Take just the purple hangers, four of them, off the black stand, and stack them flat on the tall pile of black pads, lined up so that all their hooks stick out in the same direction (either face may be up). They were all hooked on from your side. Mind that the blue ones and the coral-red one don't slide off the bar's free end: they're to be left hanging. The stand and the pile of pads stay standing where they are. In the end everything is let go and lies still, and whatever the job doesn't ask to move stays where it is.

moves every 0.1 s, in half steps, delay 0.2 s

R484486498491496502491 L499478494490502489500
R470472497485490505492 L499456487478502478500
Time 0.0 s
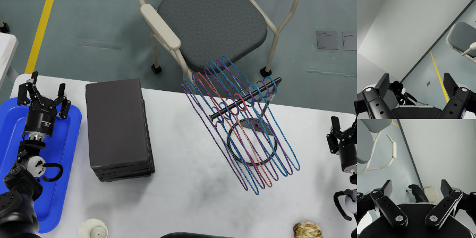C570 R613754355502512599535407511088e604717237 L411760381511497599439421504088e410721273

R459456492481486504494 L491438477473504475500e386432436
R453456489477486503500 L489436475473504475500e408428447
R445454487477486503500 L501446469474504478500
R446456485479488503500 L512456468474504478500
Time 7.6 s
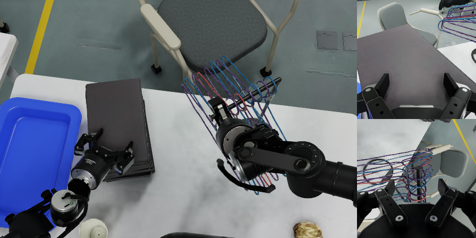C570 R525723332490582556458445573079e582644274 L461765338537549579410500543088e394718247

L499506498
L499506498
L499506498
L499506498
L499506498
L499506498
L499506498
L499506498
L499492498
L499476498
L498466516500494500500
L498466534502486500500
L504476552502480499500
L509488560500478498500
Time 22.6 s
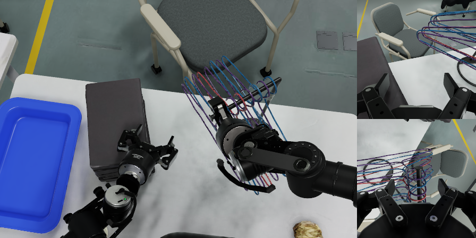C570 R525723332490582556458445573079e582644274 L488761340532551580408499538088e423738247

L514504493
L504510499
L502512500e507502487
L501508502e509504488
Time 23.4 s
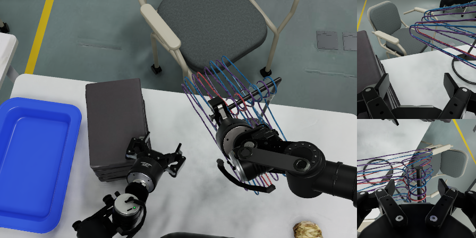C570 R525723332490582556458445573079e582644274 L493765336533550580408500538088e427739244

hold
hold
hold
hold
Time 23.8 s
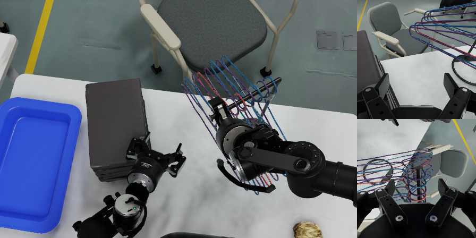C570 R525723332490582556458445573079e582644274 L493766337533549580408500538088e427739243

L498486501
L498472501
L483460492502494499500
L469456482503488497500
L454474469500484498500
L447488463502480499500
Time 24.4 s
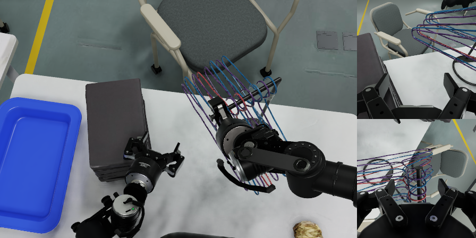C570 R525723332490582556458445573079e582644274 L491762335531550581407499536088e426739241

L441496462502480499500e504492423
L444498460500482498500e509490420
L468498472499488498500
L472498479500488498500
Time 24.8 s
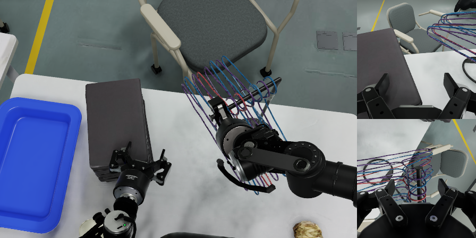C570 R525723332490582556458445573079e582644274 L478760327519550585402499522088e426738229

L467494482502488499500
L470498479500490498500e516488450
L480496487502494500500e522492460
L492506492
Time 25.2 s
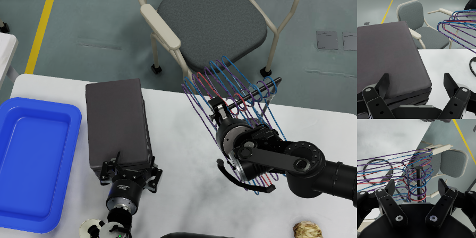C570 R525723332490582556458445573079e582644274 L472760323513550586401499516088e426736221

L496510499
L494512501502498500500
L494508501e511498488
L495504503e513498489
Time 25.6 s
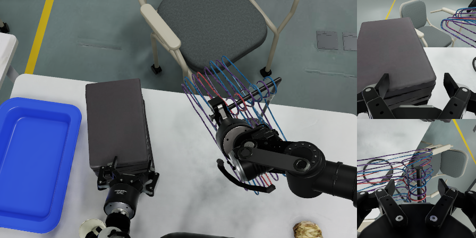C570 R525723332490582556458445573079e582644274 L472763322512550586401500514088e428735217

L500504502
L499504504
L499504504
L500506502
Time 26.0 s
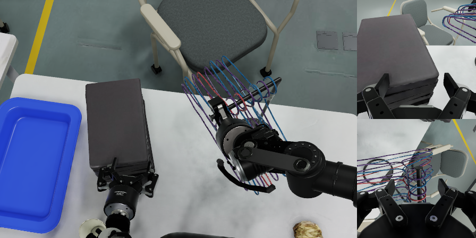C570 R525723332490582556458445573079e582644274 L471765321511550586401499514088e429735215

L500506502
L500506500
L500506500
L500506500
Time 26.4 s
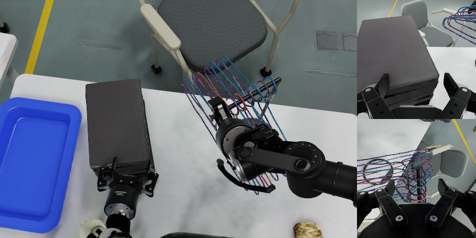C570 R525723332490582556458445573079e582644274 L471765322511549587401500513088e430735215

L500506500
L500504500
L500504500
L500506500
L500506500
L498504500
L500504500
L500504500
L500506500
L500490500
L500474500
L516464504500506498500
L533458510503512497500
L552470514503522497500
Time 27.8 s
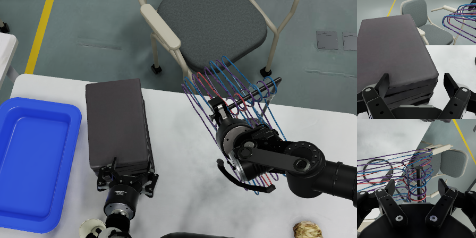C570 R525723332490582556458445573079e582644274 L472764321512551585401499514088e430735216

L557480518504526499500
L536488515504516501500
L530494513504514499500
L535498510502516499500
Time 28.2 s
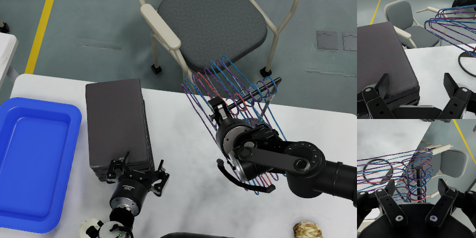C570 R525723332490582556458445573079e582644274 L481760323524551583404500528088e429737221

L530496511504514501500
L517502508504508501500e481502530
L507508506e478500522
L498510508
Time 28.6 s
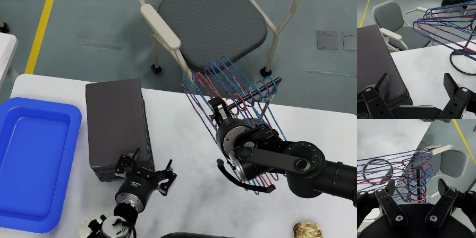C570 R525723332490582556458445573079e582644274 L487762324532550580407500537088e427738225

L501506506
L501502504
L501500502
L501502504
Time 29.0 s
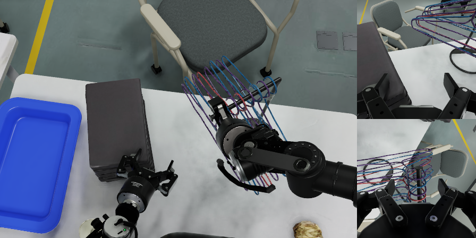C570 R525723332490582556458445573079e582644274 L488765324532550580407500538088e425738227

L499504504
L500506502
L498506501
L498506500e490498508
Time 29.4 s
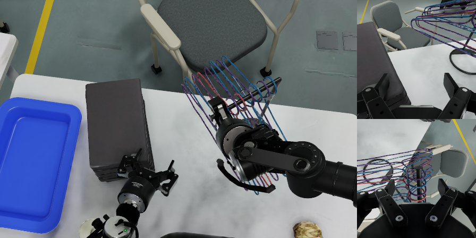C570 R525723332490582556458445573079e582644274 L488765325533549581407500538088e425738228

L498506500e490498508
L498504501
L498504501
L498504500
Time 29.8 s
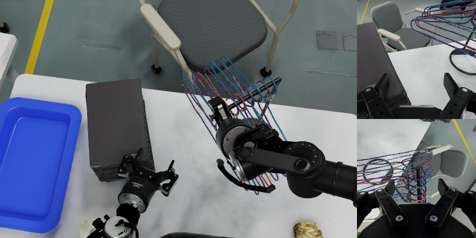C570 R525723332490582556458445573079e582644274 L488765325533549581407500538088e424738228

L498504500
L498504500
L498504500
L498504500
L498504500
L498504500
L498504500
L498490500
L498474500
L496464518500508498500
L493458537503516497500
L489468555504526499500
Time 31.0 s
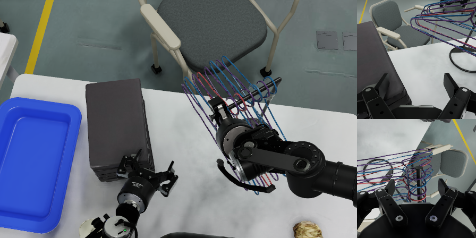C570 R525723332490582556458445573079e582644274 L488763325535551579408501540088e422737231

L489480563506532501500
L482488568505532503500e424460597
L482488570506530501500e430450597
L477486573507530504500
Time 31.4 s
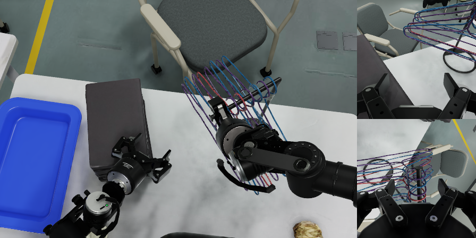C570 R525723332490582556458445573079e582644274 L487761333549551571417503556088e415735241

L480488569505530503500
L487486546505518503500
L488488540506514501500
L496496534502518499500
